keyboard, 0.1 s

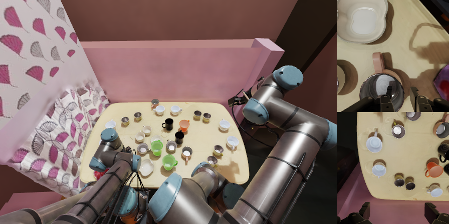R 358 516 510, -1 88 48, -100 -1 -1, 88. L -296 888 378, 0 100 1, -70 0 -72, 33. Camera 932, -1 74 67, 100 1 0

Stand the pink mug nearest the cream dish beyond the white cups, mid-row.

L> f1 x11
